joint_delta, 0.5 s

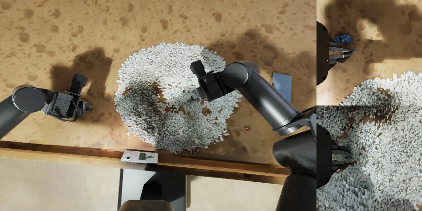R joints -62 -41 74 -77 -106 75 -33, 444 -215 22, 3 7 -100, 44 -90 -6, 21. L joints -49 63 -69 -98 112 63 42, 374 312 17, 10 -3 -99, -26 -97 0, 10. Camera 252 -27 762, 19 0 -98, 3 -100 1

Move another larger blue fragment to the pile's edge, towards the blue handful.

R482488550488492468517499 L500500500500500500500490
